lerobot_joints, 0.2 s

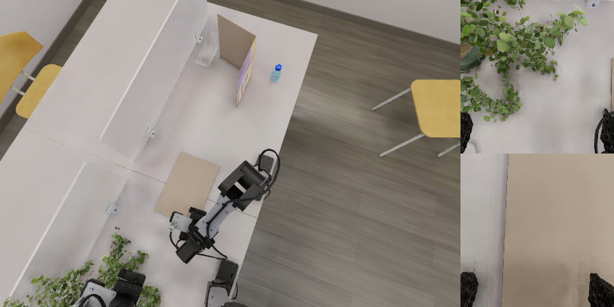R joints 67 109 63 -39 33 62, 218 42 24, 54 -16 -83, -1 -98 18, 80. L joints 12 76 98 -85 6 10, 271 271 308, 46 0 -89, 0 -100 0, 94. Camera 47 9 1059, 10 -27 -96, -94 -35 0
{"right_j1.pos": 67.1, "right_j2.pos": 108.6, "right_j3.pos": 63.2, "right_j4.pos": -39.5, "right_j5.pos": 33.4, "right_j6.pos": 62.5, "right_grip.pos": 85, "left_j1.pos": 11.7, "left_j2.pos": 76.4, "left_j3.pos": 98.4, "left_j4.pos": -84.8, "left_j5.pos": 5.9, "left_j6.pos": 10.0, "left_grip.pos": 100}

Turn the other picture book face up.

{"right_j1.pos": 66.9, "right_j2.pos": 108.8, "right_j3.pos": 61.3, "right_j4.pos": -37.1, "right_j5.pos": 33.5, "right_j6.pos": 62.2, "right_grip.pos": 85, "left_j1.pos": 11.7, "left_j2.pos": 76.4, "left_j3.pos": 98.4, "left_j4.pos": -84.8, "left_j5.pos": 5.9, "left_j6.pos": 10.0, "left_grip.pos": 100}
